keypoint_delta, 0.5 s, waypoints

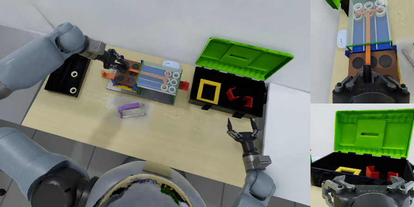R 403 831 198, -2 26 97, 100 0 2, 103. L -151 774 441, 50 86 10, -26 27 -93, 21. Camera 948, 0 95 31, 100 0 0

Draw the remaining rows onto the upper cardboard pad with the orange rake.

L460500510506494520494506480
